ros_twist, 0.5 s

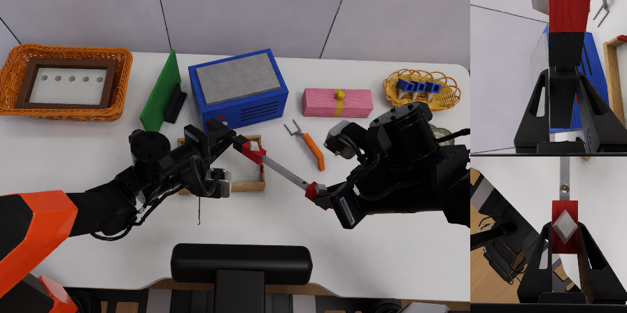R 192 -134 219, 18 51 -84, 66 -69 -28, 20. L 325 22 153, 65 -71 -27, -41 -3 -91, 22. Camera 18 8 744, 41 0 -91, 4 -100 2

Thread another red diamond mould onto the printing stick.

right_twist: {linear: {x: 0.056, y: 0.064, z: -0.026}, angular: {x: 0.00, y: 0.00, z: 0.00}}
right_gripper: {position: 0.000}
left_twist: {linear: {x: 0.000, y: 0.000, z: 0.000}, angular: {x: 0.00, y: 0.00, z: 0.00}}
left_gripper: {position: 0.000}
